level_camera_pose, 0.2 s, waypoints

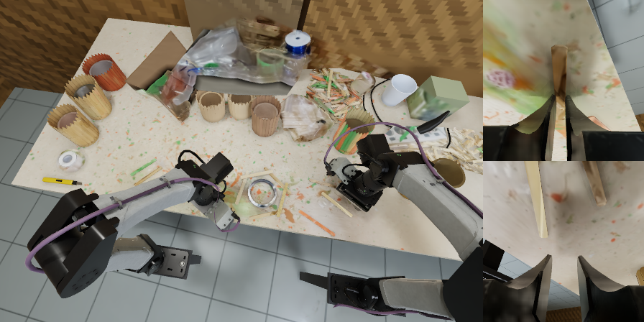R 360 694 158, 1 100 0, 67 0 74, 29. L -135 734 189, 0 100 -1, -65 -1 -76, 10. Camera 747, 0 92 39, 100 0 0
R590673290501600500567500574029 L466684297500600499435499424010

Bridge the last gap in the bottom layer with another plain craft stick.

R590673290501600500567500574030 L468676297499600499434499424000
